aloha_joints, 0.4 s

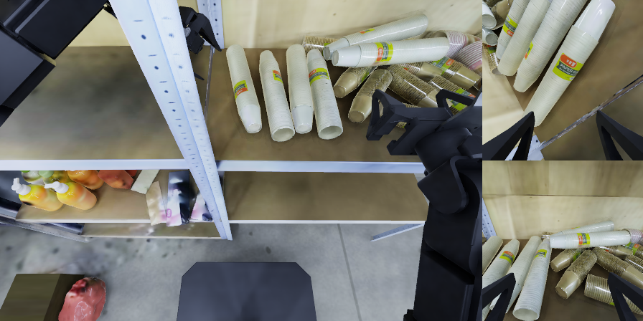R joints 9 8 -6 -138 -9 -1 44, 471 -242 162, 100 0 -9, 0 -100 1, 99. L joints 66 -31 -55 83 -25 -75 22, 630 97 111, 14 -62 -77, -62 55 -56, 67. Torso joints 12. Base. Camera 217 23 406, 49 0 -87, 0 -100 0
[1.159, -0.543, -0.954, 1.449, -0.428, -1.303, 0.384, 0.67, 0.155, 0.135, -0.109, -2.408, -0.164, -0.026, 0.774, 0.99, 0.012, 0.000, 0.000, 0.000]

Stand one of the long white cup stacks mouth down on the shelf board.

[1.429, -0.398, -1.415, 1.342, -0.729, -1.148, 0.795, 0.68, 0.155, 0.135, -0.109, -2.408, -0.164, -0.026, 0.774, 0.99, 0.012, 0.000, 0.000, 0.000]
